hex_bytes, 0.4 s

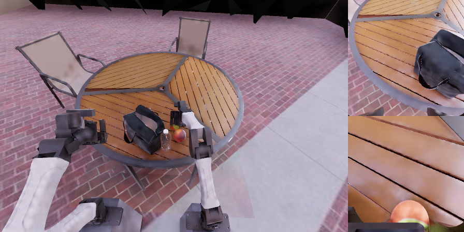R 34 840 612, -27 84 47, 96 26 9, 62. L -334 577 348, -4 65 76, 100 0 5, 74. Camera 883, 3 76 64, 100 -3 0

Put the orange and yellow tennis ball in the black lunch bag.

9127926D882788080CBA7800800800800800800000
